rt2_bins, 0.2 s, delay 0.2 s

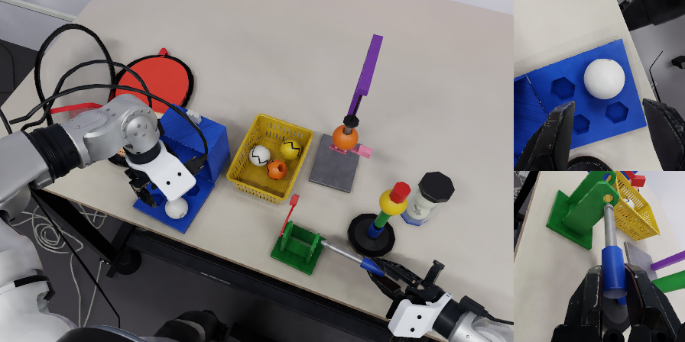R 301 -149 76, 31 90 -32, 72 0 70, 16. L 272 205 73, -8 -19 -98, -94 34 1, 51. Camera 74 -59 687, 43 21 -88, 44 -90 0

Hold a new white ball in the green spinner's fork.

0 128 128 128 128 128 128 255 128 125 119 125 131 123 98
